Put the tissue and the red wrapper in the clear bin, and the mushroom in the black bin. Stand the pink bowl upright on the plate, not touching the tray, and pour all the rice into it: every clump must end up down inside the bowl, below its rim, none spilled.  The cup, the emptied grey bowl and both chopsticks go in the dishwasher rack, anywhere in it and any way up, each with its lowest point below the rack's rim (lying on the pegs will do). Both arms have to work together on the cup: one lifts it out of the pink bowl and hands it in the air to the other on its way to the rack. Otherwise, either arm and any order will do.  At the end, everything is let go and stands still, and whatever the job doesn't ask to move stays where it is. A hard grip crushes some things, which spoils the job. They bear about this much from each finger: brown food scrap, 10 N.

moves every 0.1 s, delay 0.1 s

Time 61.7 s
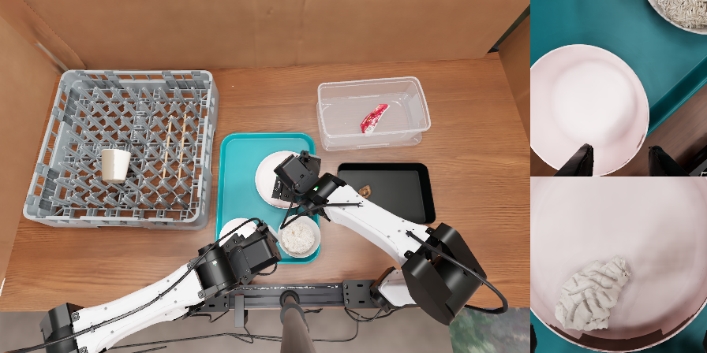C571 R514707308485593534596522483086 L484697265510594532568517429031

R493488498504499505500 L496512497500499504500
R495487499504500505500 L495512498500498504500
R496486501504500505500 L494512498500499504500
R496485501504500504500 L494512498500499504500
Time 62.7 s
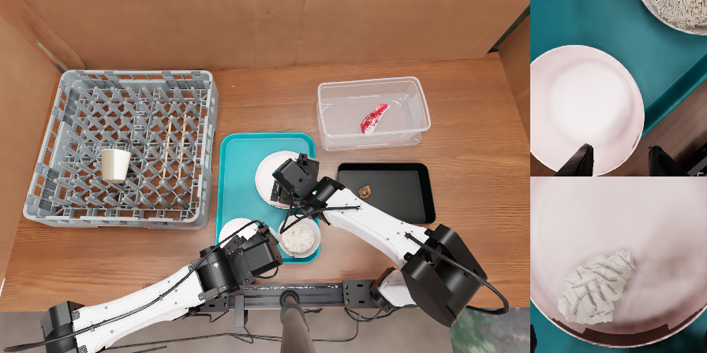C571 R513707306484593534596523484086 L484697265510594532568517429031

R497492501502499502500 L494512498500499504500
R498495501 L494512498500499504500
R498496501 L496509499500499503500
R497495501 L498505500
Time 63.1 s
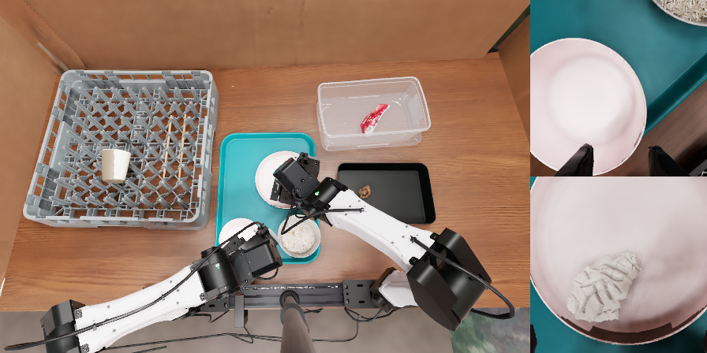C571 R513705307482592536596525484086 L483699264508594532568518429031

R498496501 L499502500
R498496501
R497496501
R498495501
R498495501
R497496501
R497496501
R498496501
R498496501
R498496501
R498496501
R496497502499503500500 L503507501
R493499503497507498500 L506513502
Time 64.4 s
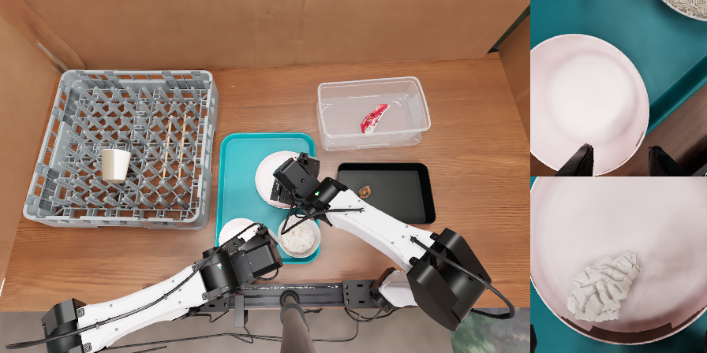C571 R513705307482592536596525484086 L483700264507594532568519430031

R490501505494512496500 L506521501
R486504510493517494500 L505525501
R487509511492520493500 L503526500
R487510513493521493500 L501525500
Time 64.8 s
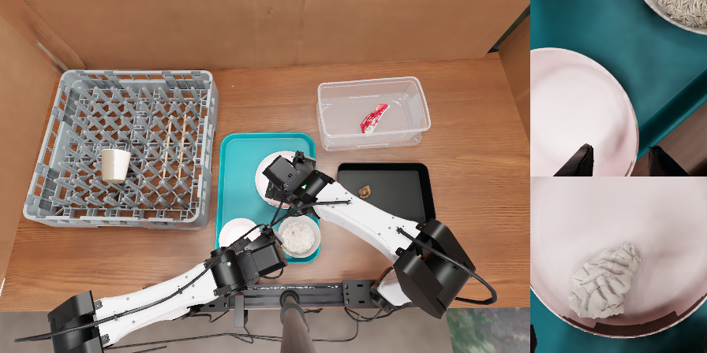C571 R511705306489595530595518476086 L486706265508594532569518430031

R488514513493521493500 L500523500
R487518512494520494500 L499522500
R490524510496515496500 L499517500
R493526507498510497500 L498512500
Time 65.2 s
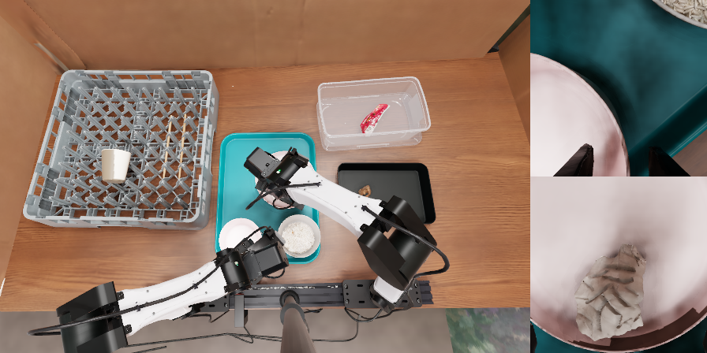C571 R507710309504598521589506456086 L487715265507594532569519430031

R496524506499507498500 L499507500
R495517506501504499500 L499504500
R497515506501503499500 L499502500
R498515504
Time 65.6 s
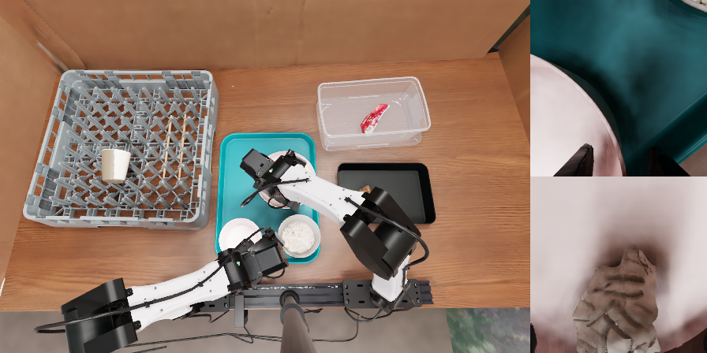C571 R505716310505598520587505450086 L487718265507594532569519430031

R500518502499502497500
R502519501499501497500
R502517501499501497500
R503517500499501497500
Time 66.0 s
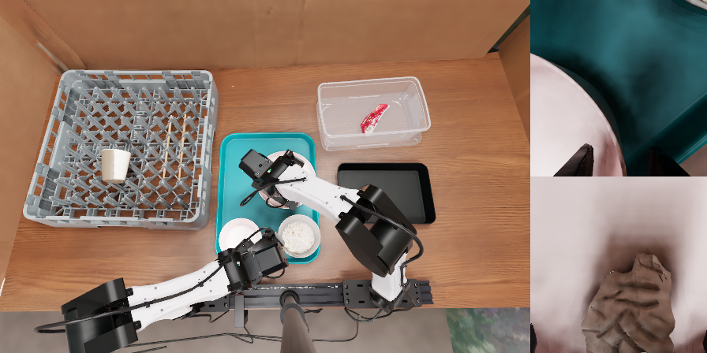C571 R504718311505598520586506450086 L487718265507595532569519430031

R505519499498501496500
R505519498498501496500
R506517497498501496500
R506514497498501496500
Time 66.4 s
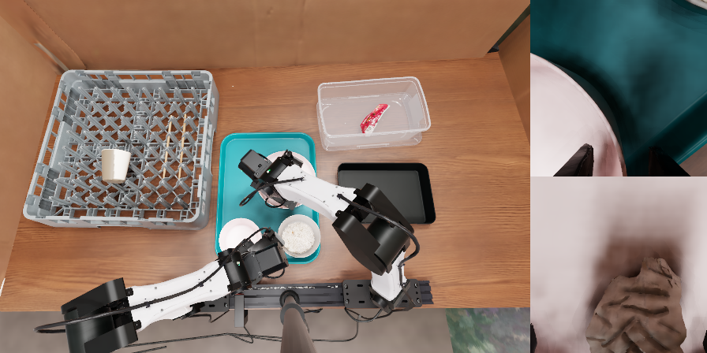C571 R503720311504598521586507450086 L487718265507595532569519430031

R506513497498501496500
R505513498499501496500
R505513498499501496500
R506513498498501496500
R506513497498501496500
R506512498498501496500
R506512498498501496500
R505512498498501497500
R506512498498501496500
R506512498498501496500
R506512498498501496500
R505512498498501497500
R505512498498501497500
R505509498499501497500
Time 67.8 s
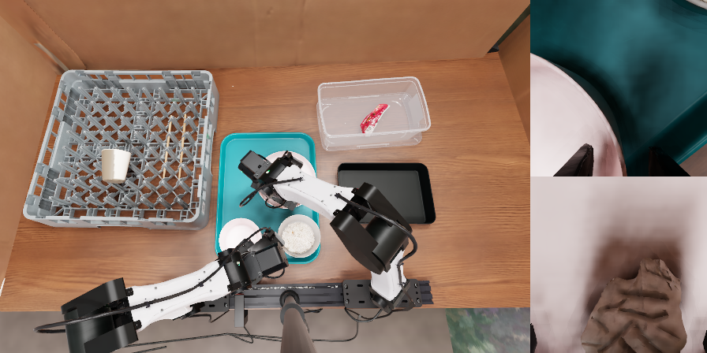C571 R504721311505598520586506450086 L487718265507595532569519430031

R504507499
R504507499
R504507498
R504507498
R504507498
R504507498
R504507498
R503507498
R502505499
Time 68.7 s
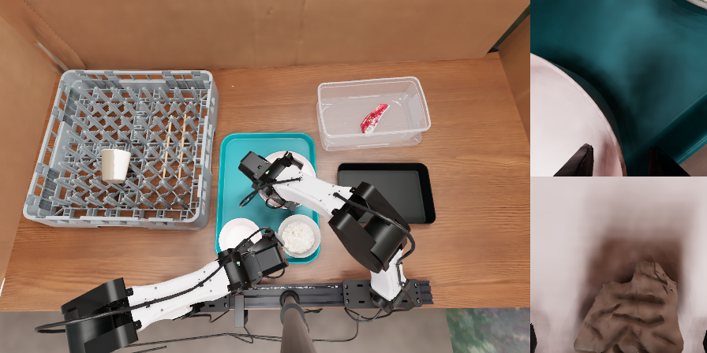C571 R504722311507598520586505449086 L487718265507595532569519430031

R501502500
hold
hold
R500501500500500500460 L501500500500500500468
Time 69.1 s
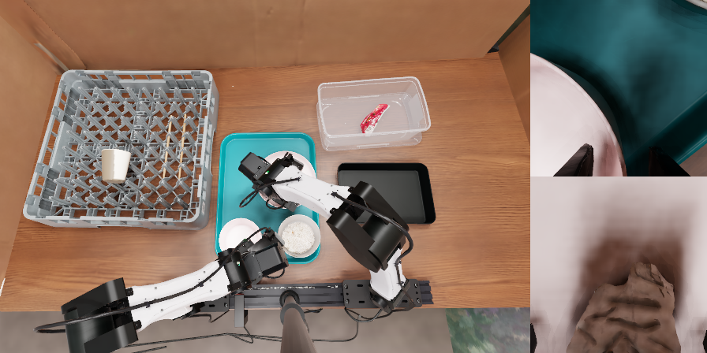C571 R505723311507598520586504449086 L487718265507595532569519430031

R500501500500500500460 L501500500500500500468
R500501500500500500460 L500500500500500500490
R500500500500500500460
R500500500500500500465
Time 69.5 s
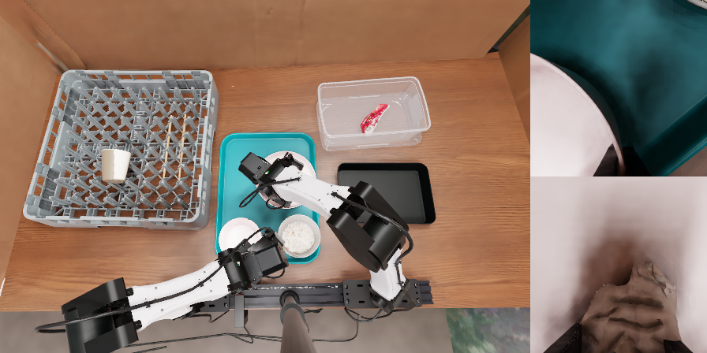C571 R505723311508598520586504449032 L487718266506594532569519430004

R500500500500500500472
R500500500500500500472
R500500500500500500472
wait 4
L505494501500500498497
L509488503501500496497
R494487506503500503490 L512476504502500494497
R488473511506500507490 L515464505502500493497
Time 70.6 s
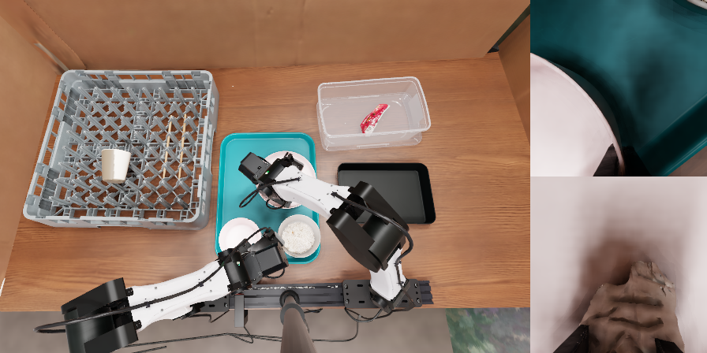C571 R505723311508598520586504449029 L486718265506594532568519430004

R484452512508500509490 L515455506503500494497
R479432513509500511490 L512454505502500495497
R479425510509500510490 L508463503502500496497
R482432506507500508490 L508471503502500496497
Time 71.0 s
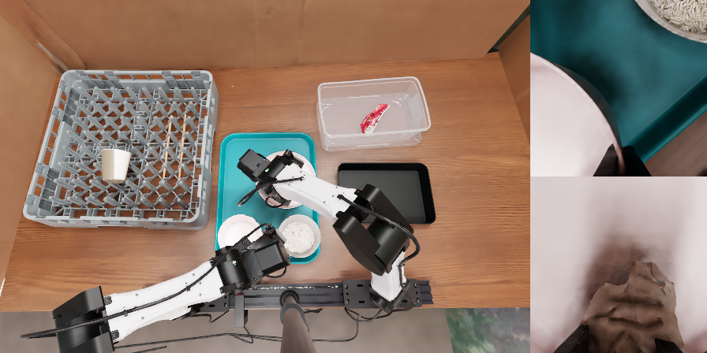C571 R504718311507598520586504449029 L488708266507594532568519430004

R489448501504500505490 L507478503501500497497
R492459500503500504490 L506481502
R492463501504500505490 L507482502501500497497
R492466503505500506490 L506485502501499497497
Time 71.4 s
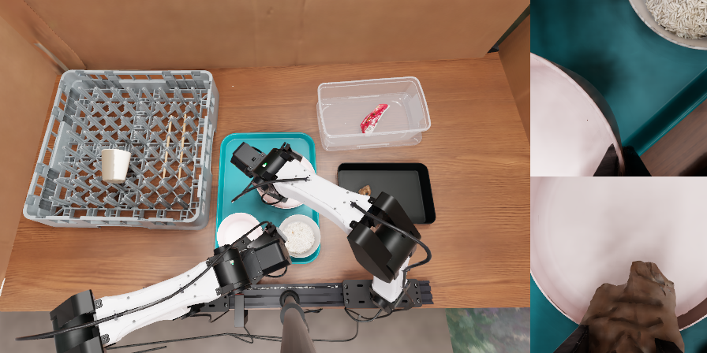C571 R502705310506598521586506449029 L488703266508594533568519430004

R492466504505500506490 L507485503501499497497
R493467503504501505490 L506485502501499497497
R493466503504500505490 L506485502501499497497
R492467503505500506490 L505486502501499497497
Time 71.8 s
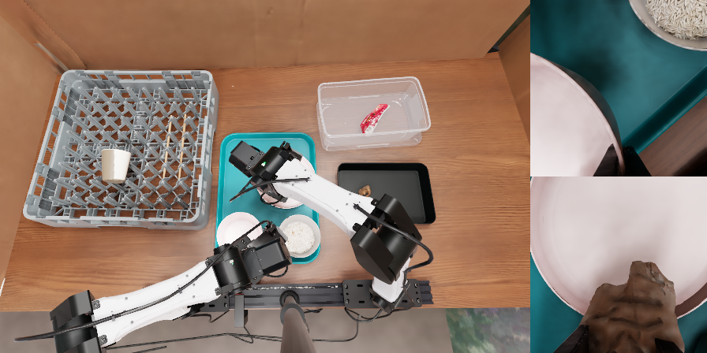C571 R502702309506598521586505449029 L488701266507594532568519429004

R493468503505500506490 L506485502501500497497
R494468502504500505490 L506485502501500497497
R494469504504500505490 L506487502502500496497
R493472505505500506490 L506488502502499496497
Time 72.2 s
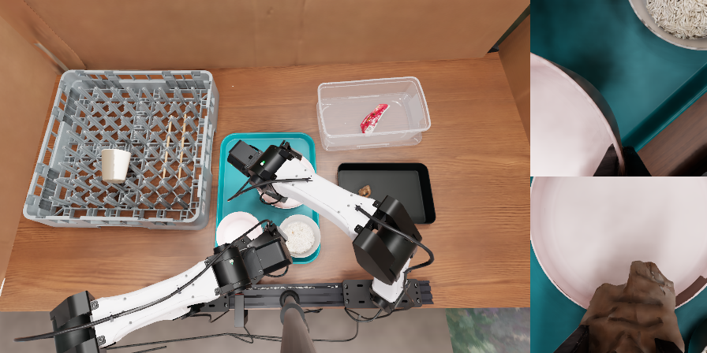C571 R502699309507598520586504449029 L488700266507594532568519429004

R493476505505500506490 L505489502501499497497
R495477504505500506490 L505490502501499497497
R495477503504500505490 L505490502501500497497
R495477503504500505490 L505490502501500497497
R495477503504500505490 L505490502501499497497
R495477504504500505490 L505490502502499497497
R494477504505500505490 L505490503502500497497
R494477504505500506490 L505490503502499497497
R495477504504500505490 L505490503502499497497
R495477503504500505490 L505490503502500497497
R495477504504500505490 L505490503502500497497
R494477504504500506490 L505490503502499497497
R494477504504500506490 L505490503502499497497
R495477504504500506490 L505490503502500497497
R495477504504500505490 L505490503502500497497
R495477503504500505490 L505490503502499497497
R495477504504500506490 L505490503501499497497
R495477504504500506490 L505490503502499497497
R495477503504500505490 L505490503502500497497
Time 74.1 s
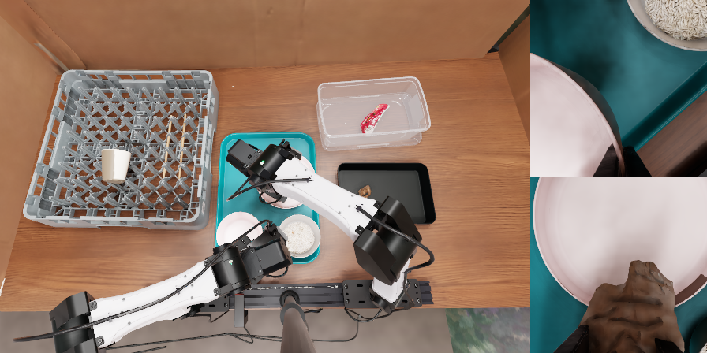C571 R501698309507598521586505449028 L488699266508594532568518429004

R495477503504500505490 L505490503502500497497
R495477504504500505490 L505490503502500497497
R495477504504500506490 L505490503502499497497
R495477504504500506490 L505490503502499497497
R495477504504500505490 L504491503
R495477503504500505490 L503492502
R495477504504500505490 L503492502
R495477504504500506490 L503492502
R494477504504500506490 L503492502
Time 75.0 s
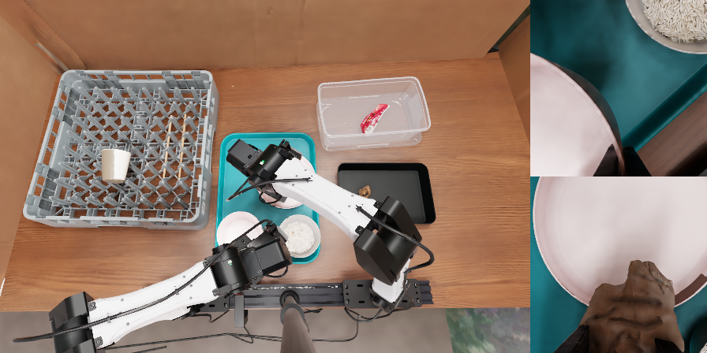C571 R501698309507598521586505449028 L488699266508594533569518430004

R495477504504500505490 L503492502
R495477504504500505490 L503494502
R495477504504500506490 L502495502
R494477504504500506490 L502495502
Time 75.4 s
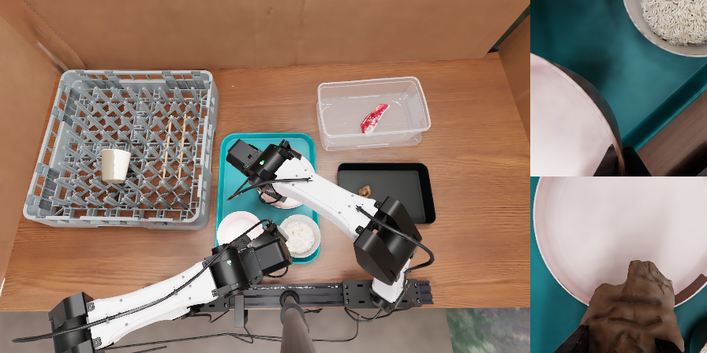C571 R501698309507598521586505449028 L489698266509594533569518430004

R505474513505496505490 L502495502
R515470523505493504490 L502495502
R524467531505490503490 L506497509
R529466536505488503490 L510498515501500500497
R528466535505486503490 L513501520
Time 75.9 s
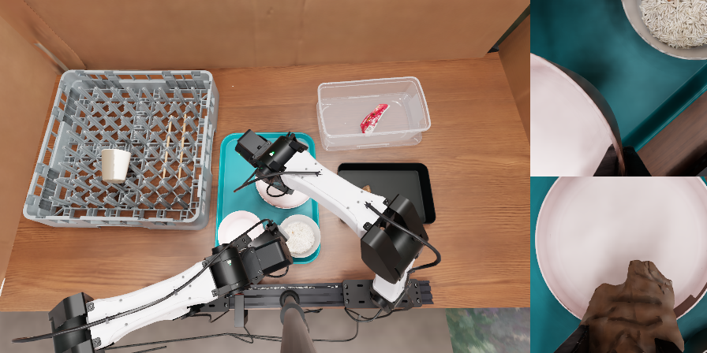C571 R507696314507597522588505452028 L490698267510594533569518430004

R516468525505487503490 L509502516
R515466524506487504490 L512504521
R518466527505486504490 L517505528499502501497
R524464532506486504490 L521506534
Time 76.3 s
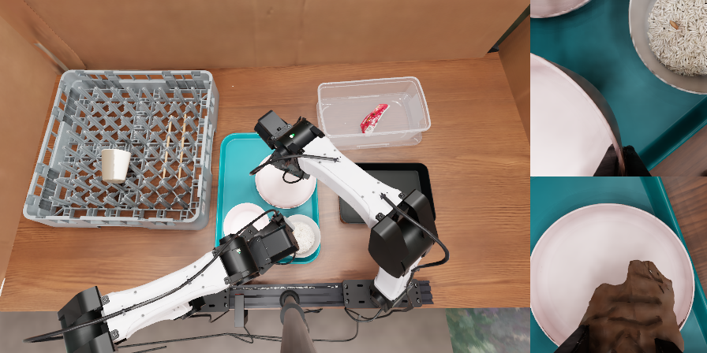C571 R514694322507597523591503459028 L493698272509594534570518431004

R517466526506488504490 L515505524499503502497
R517468524505487504490 L515505524499503501497
R519468527505486504490 L518506528
R524468532505485504490 L522507535499502501497
